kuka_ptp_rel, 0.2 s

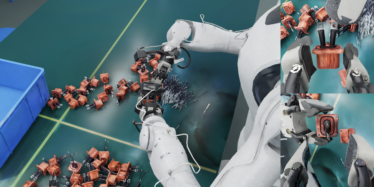R joints -68 -62 74 -92 -9 -7 75, 406 -84 140, 13 85 -51, 39 -52 -76, 54. L joints 53 -56 -23 -92 64 -9 -1, 411 -38 118, 44 -84 -33, -90 -40 -18, 42. Camera 144 727 1001, 25 -65 -72, -93 -36 0

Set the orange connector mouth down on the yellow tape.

R: PTP_REL {A1 2.22, A2 1.69, A3 -3.20, A4 2.58, A5 4.20, A6 -1.11, A7 -0.59}
R: GRIP(53.3)
L: PTP_REL {A1 0.83, A2 -0.41, A3 0.10, A4 1.81, A5 1.37, A6 0.35, A7 4.50}
L: GRIP(24.1)
